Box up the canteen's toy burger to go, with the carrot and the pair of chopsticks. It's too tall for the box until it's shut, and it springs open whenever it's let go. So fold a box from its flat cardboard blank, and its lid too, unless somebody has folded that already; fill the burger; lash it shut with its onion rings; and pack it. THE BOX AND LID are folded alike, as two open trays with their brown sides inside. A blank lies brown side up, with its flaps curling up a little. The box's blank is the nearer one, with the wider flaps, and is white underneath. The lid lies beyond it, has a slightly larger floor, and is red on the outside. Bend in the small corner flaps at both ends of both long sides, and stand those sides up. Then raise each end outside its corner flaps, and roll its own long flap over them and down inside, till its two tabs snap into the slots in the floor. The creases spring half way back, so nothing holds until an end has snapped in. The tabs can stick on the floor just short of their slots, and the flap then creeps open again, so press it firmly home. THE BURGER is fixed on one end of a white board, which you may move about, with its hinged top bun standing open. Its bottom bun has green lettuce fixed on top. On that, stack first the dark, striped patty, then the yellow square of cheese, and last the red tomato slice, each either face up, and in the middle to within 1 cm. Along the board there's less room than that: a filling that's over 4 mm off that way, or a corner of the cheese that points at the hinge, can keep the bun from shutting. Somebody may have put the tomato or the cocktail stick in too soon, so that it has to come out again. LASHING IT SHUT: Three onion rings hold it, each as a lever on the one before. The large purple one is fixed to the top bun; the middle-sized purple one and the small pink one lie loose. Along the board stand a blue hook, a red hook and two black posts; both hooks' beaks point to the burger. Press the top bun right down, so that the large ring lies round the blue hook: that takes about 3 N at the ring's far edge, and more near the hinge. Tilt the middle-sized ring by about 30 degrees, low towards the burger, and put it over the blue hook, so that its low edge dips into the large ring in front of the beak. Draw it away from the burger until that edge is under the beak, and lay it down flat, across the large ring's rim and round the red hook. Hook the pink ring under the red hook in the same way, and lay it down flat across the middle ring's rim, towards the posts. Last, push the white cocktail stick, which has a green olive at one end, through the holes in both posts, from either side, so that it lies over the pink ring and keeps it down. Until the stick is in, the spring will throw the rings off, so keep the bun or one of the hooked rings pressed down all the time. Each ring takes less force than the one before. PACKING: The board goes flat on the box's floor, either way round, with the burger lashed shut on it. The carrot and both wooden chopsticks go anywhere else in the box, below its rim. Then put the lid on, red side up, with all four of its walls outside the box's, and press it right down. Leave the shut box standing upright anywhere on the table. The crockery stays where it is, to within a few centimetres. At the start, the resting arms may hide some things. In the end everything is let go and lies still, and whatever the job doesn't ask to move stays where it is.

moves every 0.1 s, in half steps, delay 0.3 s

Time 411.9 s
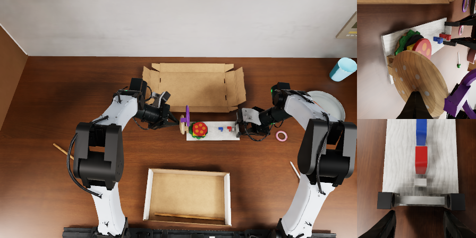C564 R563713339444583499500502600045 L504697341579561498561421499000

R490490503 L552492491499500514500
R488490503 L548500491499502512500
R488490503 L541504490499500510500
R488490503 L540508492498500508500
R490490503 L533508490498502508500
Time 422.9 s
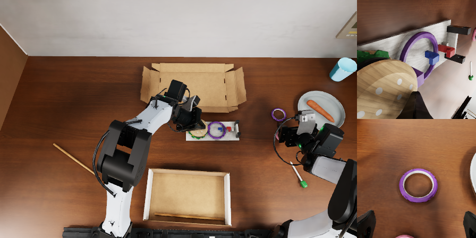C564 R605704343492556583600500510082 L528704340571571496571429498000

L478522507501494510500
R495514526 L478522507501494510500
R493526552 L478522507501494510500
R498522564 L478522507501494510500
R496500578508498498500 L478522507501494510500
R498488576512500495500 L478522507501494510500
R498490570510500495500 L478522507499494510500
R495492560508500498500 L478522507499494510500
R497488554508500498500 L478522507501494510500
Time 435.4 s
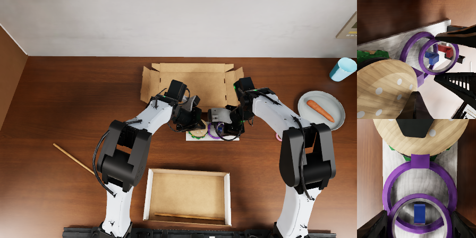C564 R543711339462593499501501600059 L528704340571571496571429498000

R512498497 L478522507501494510500
R512498499 L478522507501494510500
R512498499 L478522507501494510500
R512498499 L478522507501494510500
R510498499 L478522507501494510500
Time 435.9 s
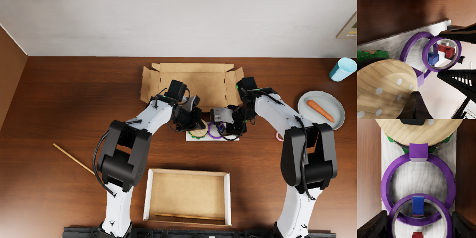C564 R544711339462593499501501600059 L528704340571571496571429498000

R508500498 L478522507501494510500
R506500498 L478522507501494510500
R506500498 L478522507501494510500
R506500500 L478522507501494510500
R506500500 L478522507501494510500
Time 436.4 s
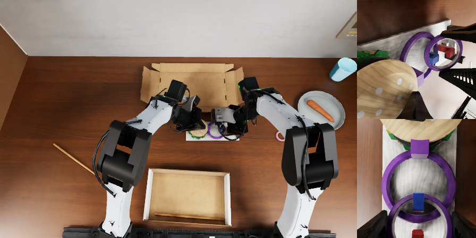C564 R545710339461592499500501600059 L528704340571571496571429498000

R504498500 L478522507501494510500
L478522507501494510500
L478522507501494510500
L478522507501494510500
L478522507501494510500
R502500502502500504500 L478522507501494510500
R502502502501500510500 L478522507501494510500
R504502500499500516500 L478522507501494510500
R504502500499498520500 L478522507501494510500
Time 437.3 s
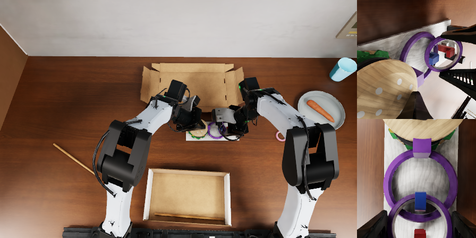C564 R545710338461592499500501600059 L528704340571571496571429498000

R504502500499498522500 L478522507501494510500
R504504502501498522500 L478522507501494510500
R502504504501500524500 L478522507501494510500
R502504504499500524500 L478522507501494510500
R502504502497498518500 L478522507501494510500
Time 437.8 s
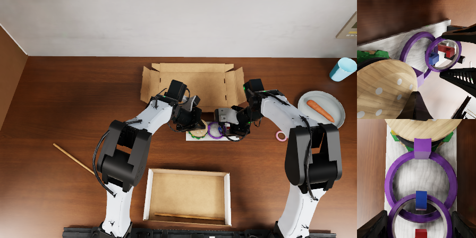C564 R545710338451587500500501600059 L528704340571571496571429498000

R502506504499498512500 L478522507501494512500
R502508506498500508500 L478522507501494512500
R502510504498500506500 L478522509501494510500
R502510504498500506500 L478522509501494510500
R502510504496500506500 L478522507501494510500
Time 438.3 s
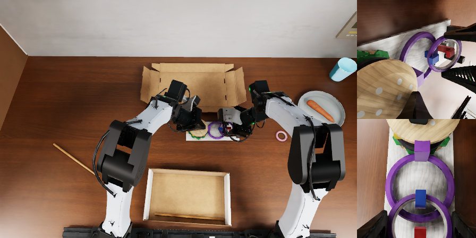C564 R545710338445583500500500600059 L528704340571570496570429498000

R502510504 L478522507501494512500
R500508504 L478522507501494512500
R500502506 L478522509501494510500
R500502506 L478522509501494510500
R500502506 L478522507501494512500
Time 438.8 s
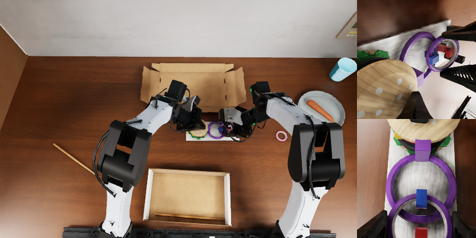C564 R545711338441581499500501600059 L528704340571570496570429498000

R500502506 L478522507501494512500
R500502504 L478522509501494510500
L478522509501494510500
L478522507501494512500
R500500502502500498514 L478522507501494512500
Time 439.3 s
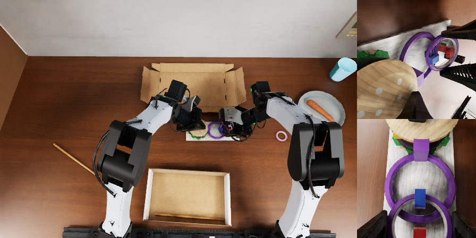C564 R545711338441581499500501600059 L528704340571570496570429498000

R500500502502500498513 L478522509501494510500
R496496500500500500508 L478522509501494510500
R486488501502500506500 L478522507501494512500
R484486501502500508500 L478522507501494512500
R486486501502500508500 L478522507501494510500
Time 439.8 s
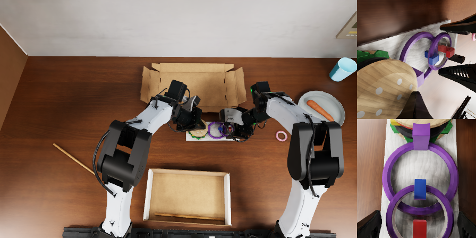C564 R548713338445584499500502600071 L528704340571570496570429498000

R488474501500500508500 L478522509501494510500
R490462501500500508500 L478522507501494510500
R492452502 L478522507501494512500
R492442506504500504500 L478522507501494512500
R505416510508500504500 L478522507501494510500
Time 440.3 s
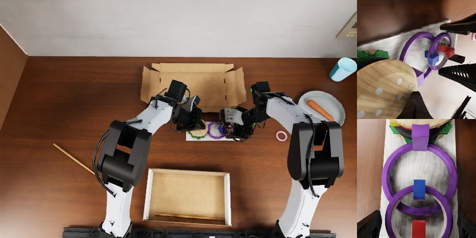C564 R547712338445583498500502600071 L528704340571570496570429498000

R517392513510500503500 L478522509501494510500
R537406512514502503500 L478522507501494512500
R557434513516506503500 L478522507501494512500
R574466500510508501500 L478522509501494510500
R580482491508508502500 L478522509501494510500
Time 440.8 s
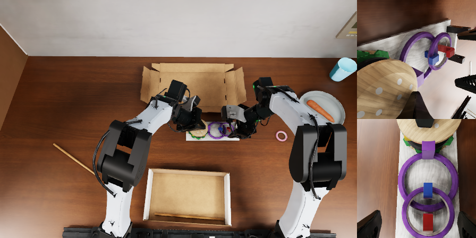C564 R548704337444583495501507600071 L528704340571570496570429498000

R581488485506508502500 L478522507501494512500
R551488481 L478522507501494512500
R551492479504502502500 L478522507501494510500
R559494477504502500500 L478522509501494510500
R571496472502504500500 L478522507501494512500
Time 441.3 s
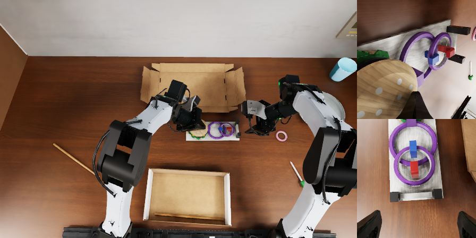C564 R565700339444583504510502599071 L528704340571570496570429498000

R553494477 L478522507501494510500
R553498477502504500500 L478522509501494510500
R559502477500504500500 L478522507501494512500
R571506474500506500500 L478522507501494510500
R555506479 L478522509501494510500
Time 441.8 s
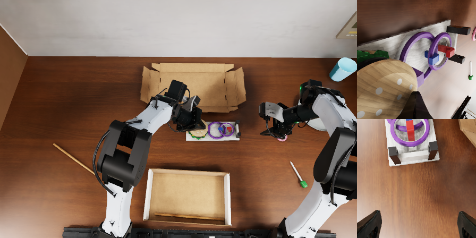C564 R578700338444582508516501599071 L528704340571570496570429498000

R555510481500502500500 L478522507501494510500
R561514480498502500500 L478522507501494512500
R567516484498504500500 L478522507501494512500
R560514491 L478522509501494510500
R550510493500502496500 L478522509501494510500
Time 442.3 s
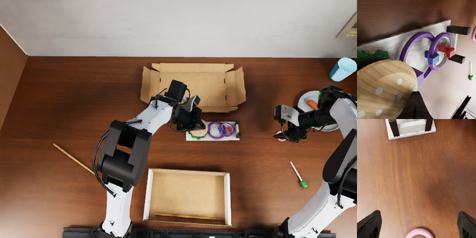C564 R592701334444582512522500598071 L528704340571570496570429498000

R544508493 L478522507501494512500
R540510492498500498500 L478522507501494512500
R538510492 L478522507501494510500
R532510492498500498500 L478522509501494510500
R526510495 L478522509501494512500
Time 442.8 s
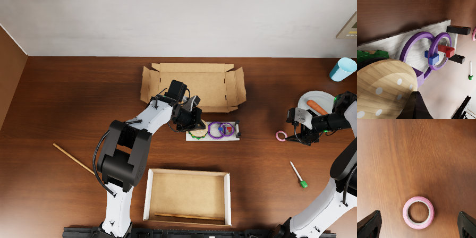C564 R602702333444582515526500597071 L528704340571570496570429498000

R522508493498500498500 L478522507501494512500
R522508493 L478522509501494510500
R522508493 L478522509501494510500
R522508493498500498500 L478522507501494510500
R514508493 L478522509501494510500
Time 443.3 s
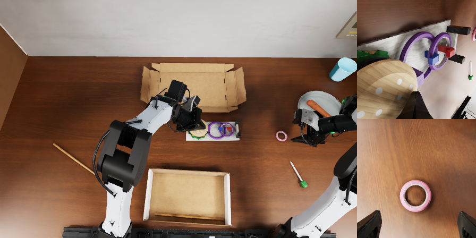C564 R607703332445582516528500596071 L528704340571570496570429498000

R510506493 L478522507499494512500
R506506496 L478522507501494512500
R504506496 L478522509501494510500
R504506496 L478522509501494510500
R504506496 L478522509501494510500
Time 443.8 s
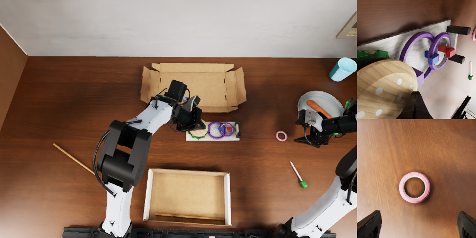C564 R610703332445582517529499596071 L528704340571570496570429498000

R504506496 L478522509501494510500
R502504496 L478522507501494512500
L478522507501494510500
L478522509501494510500
L478522507501494512500
L478522507501494512500
L478522509501494512500
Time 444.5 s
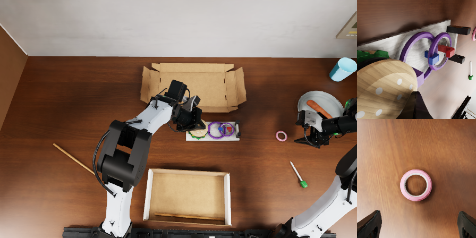C564 R610704331445582516528500596071 L528704340571570496570429498000

R480516503 L478522509501494510500
R464530506 L478522509501494510500
R462532500 L478522507501494512500
R450530497494502504500 L478522507501494512500
R452524501 L478522509501494510500
R452522501496502504500 L478522509501494510500
R456516499 L478522507501494512500
R462510500 L478522507501494512500
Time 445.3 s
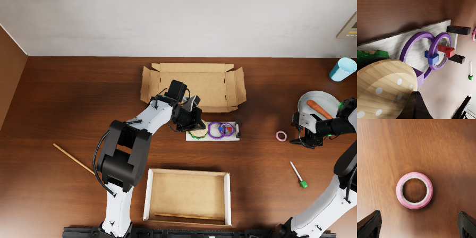C564 R607710333447583516528499596071 L528704340571570496570429498000

R470510498 L478522509501494510500
R476510499 L478522509501494510500
R478514497 L478522507501494512500
R478518495 L478522507501494512500
R476520493496502504500 L478522509501494510500
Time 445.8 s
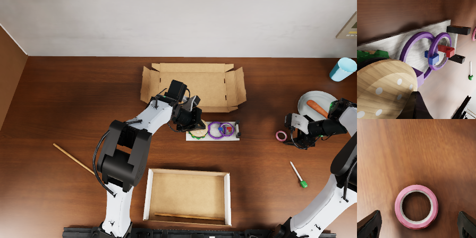C564 R604713333447583516528500596071 L528704340571570496570429498000

R476516493494502506500 L478522509501494510500
R476514493494502506500 L478522507501494512500
R476512493496500506500 L478522507501494512500
R476510493496500504500 L478522507501494510500
R476510493496500504500 L478522509501494510500
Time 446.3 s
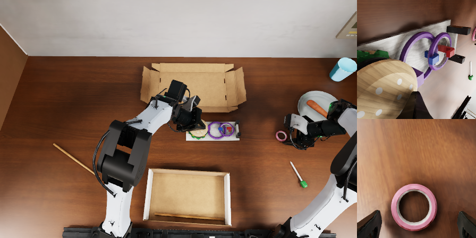C564 R604715333447583517529499596071 L528704340571570496570429498000

R476510493496500506500 L478522509501494512500
R482506495 L478522507501494512500
R490502499 L478522509501494510500
R494502498 L478522509501494510500
R496502498 L478522509501494512500
L478522509501494510500
